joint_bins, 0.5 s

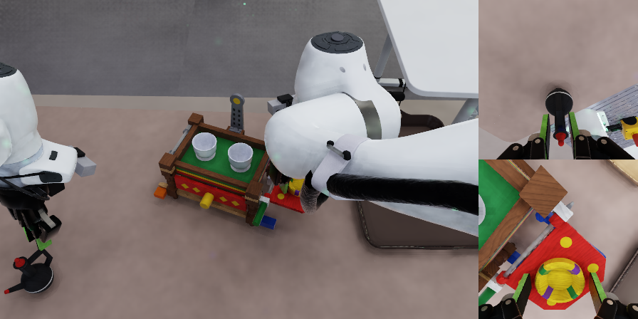R joints -22 -9 50 -128 8 124 -1, 458 -166 118, 2 1 -100, 42 -91 0, 78. L joints -19 -29 1 -148 5 106 15, 312 330 125, -21 14 -97, -54 -84 -1, 28. Camera 12 -52 743, 63 2 -78, 3 -100 0

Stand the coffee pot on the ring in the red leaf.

129 105 112 135 143 101 110 225 128 131 129 109 130 150 127 75
